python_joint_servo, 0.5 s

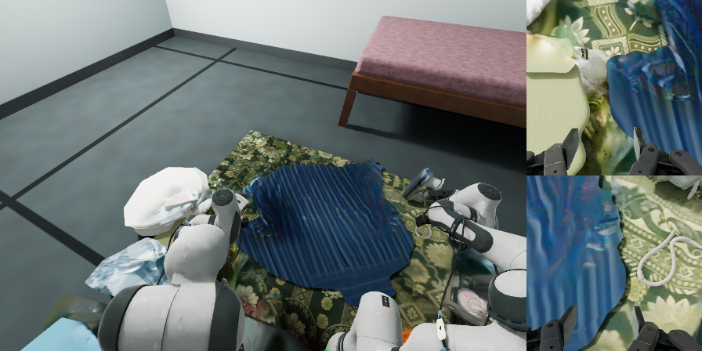R joints 69 -38 -113 -116 -39 136 -20, 428 -689 180, 21 -2 -98, -9 -100 0, 63. L joints 9 -9 -16 -151 -2 154 -9, 470 175 183, 21 0 -98, 4 -100 1, 63. Camera -53 72 1128, 66 -4 -75, -7 -100 -1
right.servo_j([1.197, -0.668, -1.978, -2.028, -0.675, 2.373, -0.356])
right.gripper.move(0.063)
left.servo_j([0.156, -0.165, -0.288, -2.642, -0.041, 2.687, -0.157])
left.gripper.move(0.063)

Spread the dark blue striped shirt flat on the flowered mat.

right.servo_j([1.198, -0.672, -1.974, -2.020, -0.674, 2.364, -0.358])
left.servo_j([0.154, -0.166, -0.286, -2.640, -0.040, 2.690, -0.156])
